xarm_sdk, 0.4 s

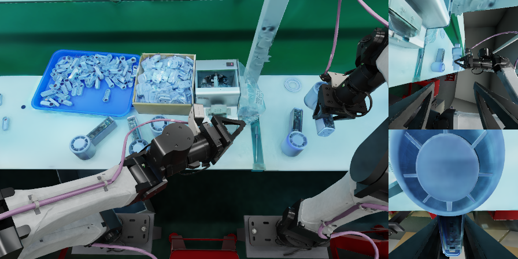R 284 -328 125, -7 12 -99, -11 -99 -11, 29. L 211 -82 180, 48 -83 -28, 15 -24 96, 69. Camera -5 -1 704, 39 2 -92, 2 -100 -2
right.set_servo_cartesian([284.1, -327.9, 125.2, -173.6, 4.6, -5.8])
right.set_gripper_position(279)
left.set_servo_cartesian([210.8, -81.6, 179.6, 106.1, 0.5, 30.1])
left.set_gripper_position(658)

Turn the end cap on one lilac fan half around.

right.set_servo_cartesian([302.8, -421.8, 106.3, -175.5, -4.5, 39.9])
right.set_gripper_position(0)
left.set_gripper_position(660)
